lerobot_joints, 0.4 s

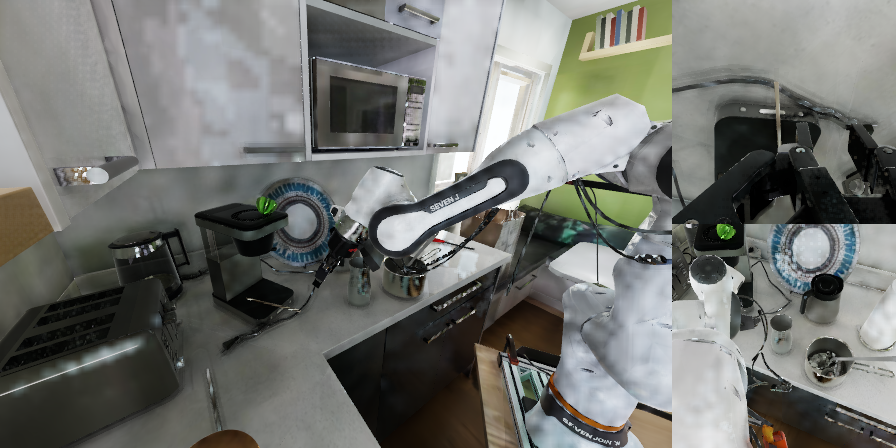R joints 2 -6 3 -129 9 152 -7, 617 67 197, 47 11 -88, -11 99 7, 31. Camera 344 536 564, 40 -84 -35, -90 -43 0
{"j1.pos": 2.5, "j2.pos": -6.2, "j3.pos": 3.0, "j4.pos": -129.3, "j5.pos": 9.4, "j6.pos": 151.7, "j7.pos": -7.3, "grip.pos": 36}

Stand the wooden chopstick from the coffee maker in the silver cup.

{"j1.pos": 2.3, "j2.pos": -2.7, "j3.pos": 1.3, "j4.pos": -125.7, "j5.pos": 14.3, "j6.pos": 154.8, "j7.pos": -16.1, "grip.pos": 36}
